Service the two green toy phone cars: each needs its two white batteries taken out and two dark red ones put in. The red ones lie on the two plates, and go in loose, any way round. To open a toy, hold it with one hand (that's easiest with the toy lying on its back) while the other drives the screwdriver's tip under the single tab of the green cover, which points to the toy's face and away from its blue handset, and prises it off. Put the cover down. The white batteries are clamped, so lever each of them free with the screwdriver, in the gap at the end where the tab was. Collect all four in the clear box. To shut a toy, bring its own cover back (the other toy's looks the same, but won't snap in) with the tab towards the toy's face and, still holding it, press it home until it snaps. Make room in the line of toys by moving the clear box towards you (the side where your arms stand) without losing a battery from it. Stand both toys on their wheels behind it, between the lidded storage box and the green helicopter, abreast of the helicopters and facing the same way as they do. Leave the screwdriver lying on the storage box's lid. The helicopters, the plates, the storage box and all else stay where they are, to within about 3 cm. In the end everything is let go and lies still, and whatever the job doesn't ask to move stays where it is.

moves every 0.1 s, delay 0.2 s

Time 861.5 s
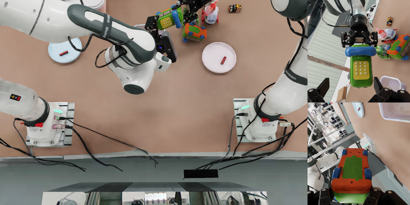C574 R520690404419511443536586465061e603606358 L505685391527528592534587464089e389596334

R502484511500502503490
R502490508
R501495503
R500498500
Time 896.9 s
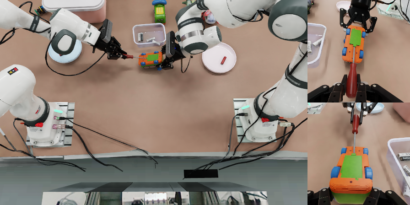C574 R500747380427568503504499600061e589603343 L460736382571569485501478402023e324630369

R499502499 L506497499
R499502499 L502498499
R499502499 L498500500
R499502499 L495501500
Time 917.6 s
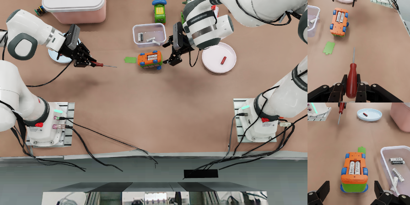C574 R507732380427568502502499600088e600595333 L425725365564575484503477403023e289636318

R498504501
R498504501
R498504501
R498503501
R497503502
R497501502
R497500502
R498500502
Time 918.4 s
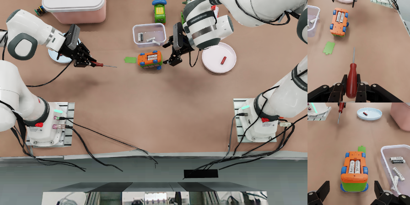C574 R507733380427568502502499600088e600595333 L425725365564575484503477403023e289636318

hold
hold
hold
hold
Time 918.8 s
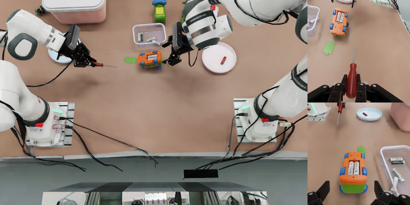C574 R506733381427568502502499600088e599595334 L425725365564575484503477403023e289636318

hold
R496508499
R492515499
R487524499
R483531499
R482532500 L507498503497502502490e500508518
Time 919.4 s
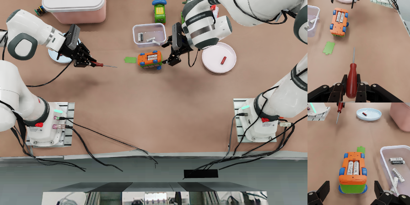C574 R505734381427568502502499600088e598596335 L425725365564575484503477403023e289636319

R482530501 L514495505494504505490e504508537
R485524501 L531488511490505512490
R487519501 L547480517486506518490
R491510500 L562474524488505525490
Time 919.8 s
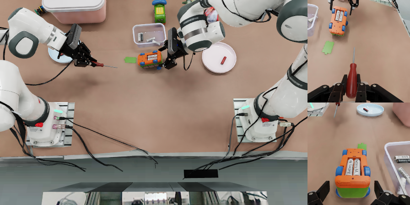C574 R501743381427568502502499600088e592601341 L426725366561577481502475403023e291636324

R494504500e490503494 L569473529492503530490
R496500499e492500490 L566477532499500533490
R497497498 L558482535506498535490
R497497496498500500460 L545486536512496534490
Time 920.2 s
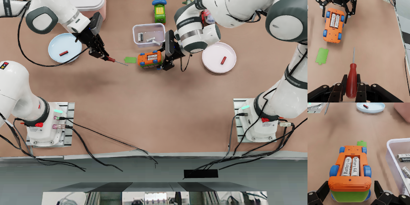C574 R499747381427569502502499600088e588604343 L445716370544583466502462408023e307631351

R498496496498501500460 L534488538515494532490
R499496498498501500460 L523494537516494528490
R500497499498501500460 L514499535516494524490
R501497499499500500460 L507507531512494518490
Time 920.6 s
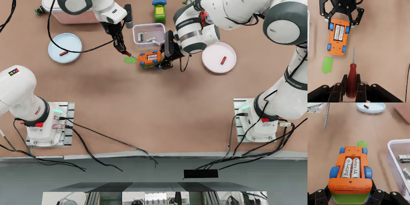C574 R498747381427569502501499600066e586604341 L464710374519594473511470405023e338617365

R501497498499500500460e498497491 L503511527509494515490
R501497498500499500460e497497490 L498515524505494511490
R501497497 L496516521503494510490
R501499496 L491513519502495508490
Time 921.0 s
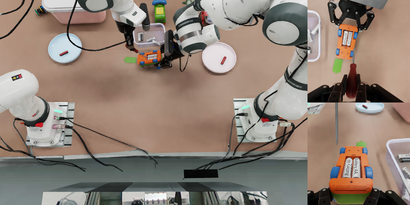C574 R498747382427569502503500600061e586604341 L472709378505599484515484402023e356609362

R502500497 L488509518502495506490
R504500499 L485506518502495505490
R504500500 L484505518502495505490
R504500500 L483505518502495505490
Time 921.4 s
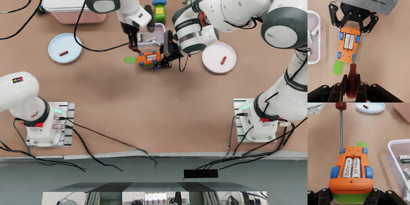C574 R497747381428569502502500600061e585604339 L474712378502599485516485403023e362609363

R504500499 L483506517502495505490
R503500499 L485505515502496505490
R503500499 L489503511502498503490
R503500499 L494501506
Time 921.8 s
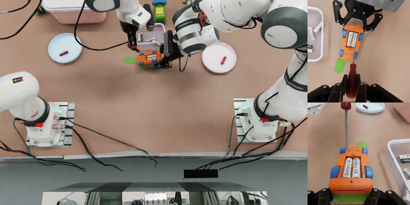C574 R498747381427569502502500600061e585604339 L472713380500599485519485403023e362609363

R503500499 L498500503
hold
hold
hold
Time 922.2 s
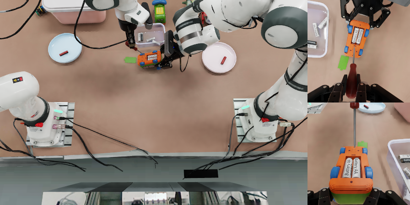C574 R498747381427569502502500600061e585604339 L470713383498599486521487403023e361608362

L500501498
L501501498
L501501498
L501501497
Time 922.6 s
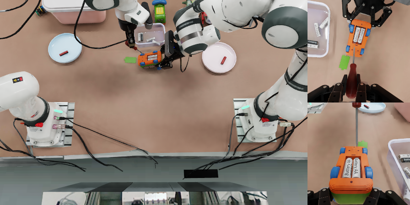C574 R498747380427569501502500600061e585604339 L470713383498599487521488403023e362608362

L501501497
L501501497
L500501498
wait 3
L504502499499499500490
L506505499
L509507499499498501490
L511509499
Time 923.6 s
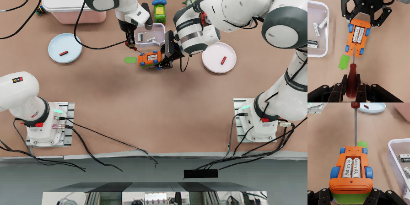C574 R498747380427569501502500600061e585604339 L470713383497599487521488403023e362608362

L511509501
L512507503
L511506504
L511506505
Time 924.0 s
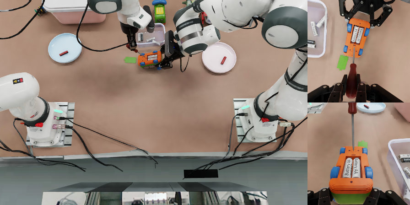C574 R498747380427569501502500600061e585604339 L471715381496599487522488403023e364608362

L512507505
L513509504
L513510503499499498490
L514511503498499497490
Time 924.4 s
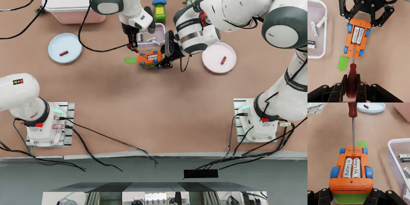C574 R499747381427569502502500600061e585604339 L472717382495599488522489403023e366609363

L514511502498499497490
L515513502498499497490
R498500499 L514513502498499497490
R498500499 L514512501498499497490
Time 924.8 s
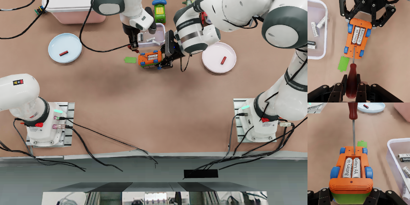C574 R499747381427569502502500600061e585604339 L472717382494599488522490403023e366609363

R498500499 L514512501498499497490
R497500499 L514512501498499497490
R497500499 L514512501498499497490
R497500499 L514512501498499497490
R497500499 L513512501498499497490
R497500499 L513512501498499497490
R497500499 L513512501497499497490
R497500499 L513512501497499497490
R497500499 L513512501497499497490
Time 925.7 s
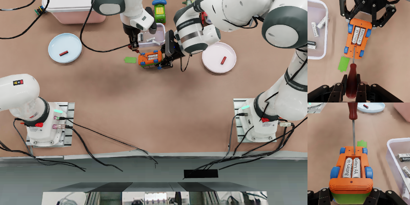C574 R499747381427569502502500600061e585604339 L472717382494599489523490403023e367609363

R497500499 L513512501497499497490
R497500499 L513512501497499497490
R497500499 L510509501497499497490
R497500499 L507506501498499497490
R497500499 L504503501498499497490
R497500499 L500500501498500497490
R498500499 L498498501498500497490
L495496500498500497490
R504502503 L496498499497500497490
R509504506 L498499499498500498490
R510505506 L500500498498501498490
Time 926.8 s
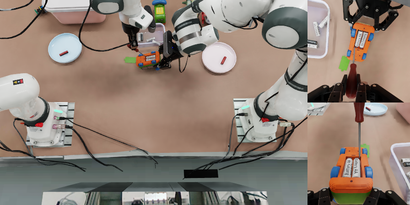C574 R496746379427568500500499600061e585604339 L471716383495599489523490403023e366609363

R510505506 L502501497498501498490
R509504504 L502501497498501498490
R506503502 L502501498498501498490
R504501500 L502501498498501498490
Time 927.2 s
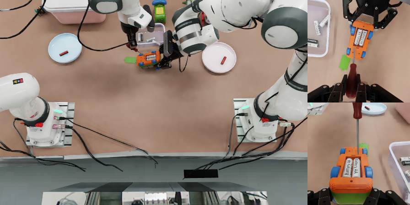C574 R497747380427568501501499600061e585604339 L471716383495599488524490403023e365609363

R503501499 L502500499498501498490
R503501498 L502500498498500498490
R503501498 L502500498
R503501498 L501500498
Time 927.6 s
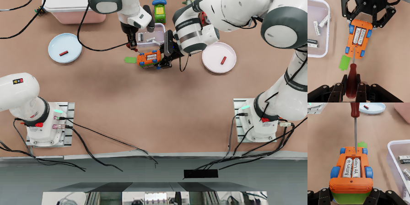C574 R498747381427569502501499600061e585604339 L471716383495599488523490403023e364609363

R502500499 L501500498
R502500499 L501500498
R502500499
R502500499
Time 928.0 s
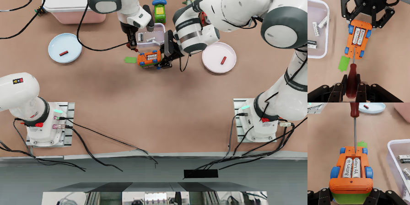C574 R498747381427569502502499600061e585604339 L471716383497599487523488403023e364609363

R502500499
R501500499
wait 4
L503498502
L506497503
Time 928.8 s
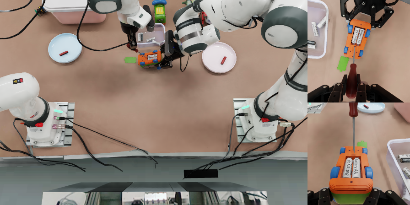C574 R498747381427569502502499600061e585604339 L471716382497599486523487404023e364609364

L508497503
L509497504
L509499505
L508502505
L507504505
L506506505
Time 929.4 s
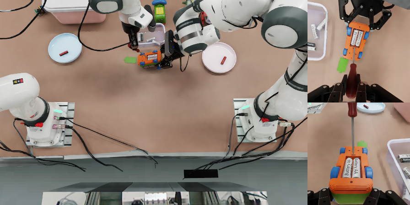C574 R498747381427569502502499600061e585604339 L473716382497599487522488403023e365609364

L507507505
L507508505
L508508505
L508509505
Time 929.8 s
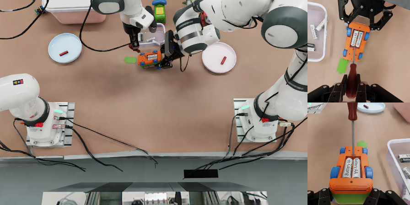C574 R498747381427569502502499600061e585604339 L474717382497599487522488403023e366610364

L508509505
L508509506
L507507506
L506505506
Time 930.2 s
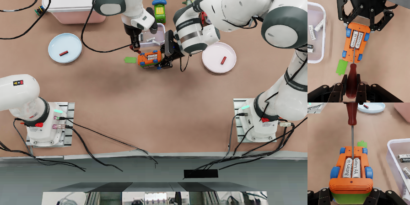C574 R498747381427569502502500600061e585604339 L474719382497599486522487403023e367610364

L506504507
L505503507
L505503507
L505503507
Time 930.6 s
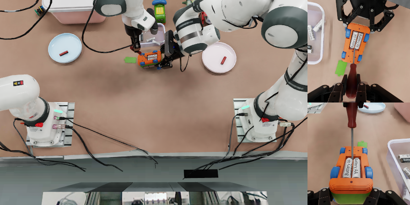C574 R498747381427569501502500600061e585604339 L475720381497599486522487403023e368611365

L505503506
L504502505
L503500503
L502500502
hold
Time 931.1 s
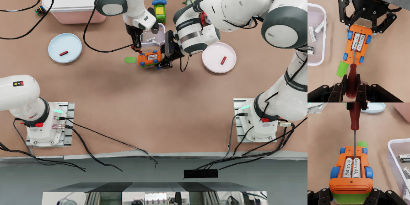C574 R498747381427569501502500600061e585604339 L476720383497599486523487403023e369612366

hold
hold
hold
hold
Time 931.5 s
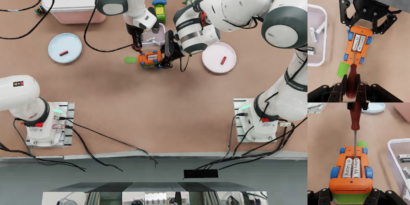C574 R498747381427569502502500600061e585604339 L476720383497599487523488404023e369612366

hold
L499501500
L499501500
L498501500
L497502499500500498490
L496503499501500496490
L494504499501500494490
L493505498501500493490
L491505497501499492490
L491506496501499491490
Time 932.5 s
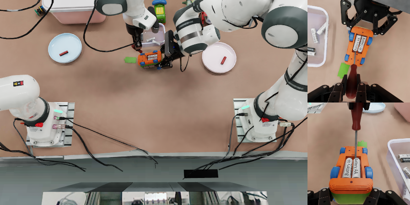C574 R498747381427569502502500600061e585604339 L476720384499599487523488403023e367612366

L491506496501500491490
L491506496502500491490
L491506496501500491490
L490507496501500492490
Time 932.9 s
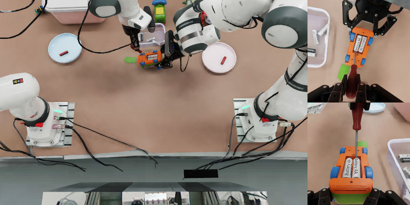C574 R498747381427569502502500600061e585604339 L475721384506599488523487404023e363612366

L490507496500500492490
L489508496500500492490
L489508496500501491490
L489508496500501491490
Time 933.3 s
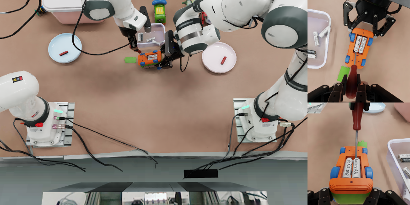C574 R498747381427569502502500600061e585604339 L474722384513599489523486404023e358612366

L488509495500501491490
L488509495500502492490
L488510495500502492490
L487510495500502492490
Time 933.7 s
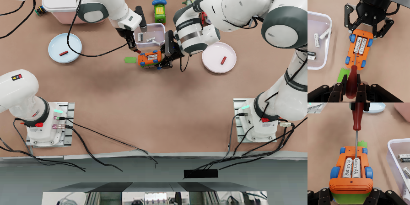C574 R498747381427569502502500600061e585604339 L473722384521597490523485404023e353613366

L487511495500502492490
L487512494500502493490
L486512494500502493490
L486513493500502493490
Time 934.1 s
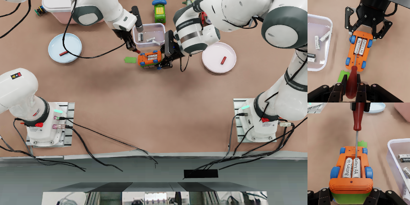C574 R498747381427569502502500600061e585604339 L473723385528595490522484404023e348614366

L486514493499503493490
L485515493499503494490
L484517493499502494490e486502498
L483518493499502494490
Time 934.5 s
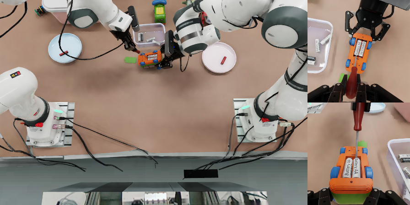C574 R498747381427569502502500600061e585604339 L473723385536593491520483404023e344615366

L483518492499502494490
L483519492499502494490
L483519492499502495490
L483520492499502495490
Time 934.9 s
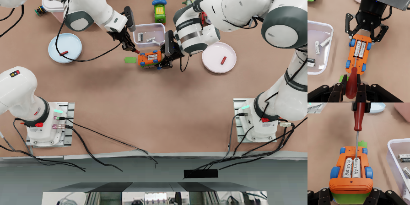C574 R498747381427569502502500600061e585604339 L472724385543590491519481404023e340617367

L484520491499503495490
L484519491499503496490
L485518491499502498490
L486517491
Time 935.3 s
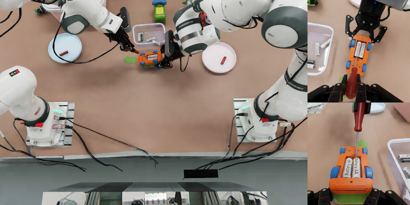C574 R498747381427569502502500600061e585604339 L471725385549587491517480403023e337619367

L487517491
L487516491499502502490
L488516491499502503490
L488516491499502503490
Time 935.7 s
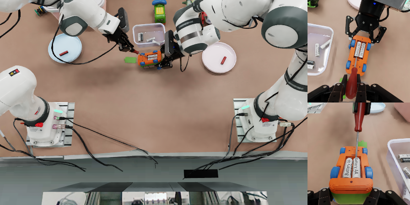C574 R498747381427569502502500600061e585604339 L470725385552585491516479404023e335620367

L488516491499502503490
L488516491499502503490
L488516491499502503490
L488516491499502503490
L488516491499502503490
L488516491499502503490
L488516491499502503490
L488516491499502503490
L488516491499502503490
L500500500500500500490
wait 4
Le500500500
L497501500
L496500500e499496496
L494500500500500499490e496497496
L492500500
L491501500500500497490
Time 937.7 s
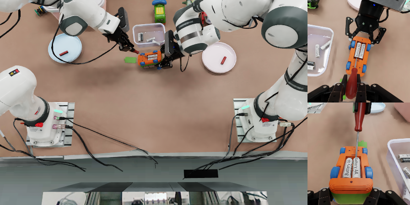C574 R498747381427569502502500600061e585604339 L471725386552585491516479403023e335621367

L490501500500500496490
L488503500500500495490
L487504499500500495490
L486505499500501495490
L485505499500501495490
